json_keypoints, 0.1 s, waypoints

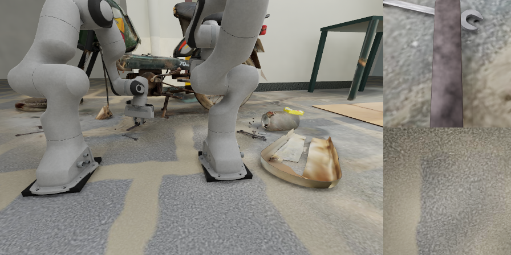R 329 -306 312, -1 1 -100, -2 -100 -1, 78. L 433 115 46, -25 14 -96, 45 89 1, 21. Camera -646 -98 403, 93 -11 -35, -12 -99 0
{"right": {"points": [329.7, -307.1, 432.4, 330.0, -256.9, 313.0, 328.0, -354.8, 311.9]}, "left": {"points": [463.4, 98.8, 160.7, 442.5, 133.1, 45.8, 424.2, 97.0, 45.5]}}

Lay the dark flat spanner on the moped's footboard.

{"right": {"points": [329.7, -307.1, 432.4, 330.0, -256.8, 312.9, 327.9, -354.8, 311.9]}, "left": {"points": [445.5, 112.5, 248.6, 430.0, 149.4, 134.1, 406.9, 123.2, 134.1]}}
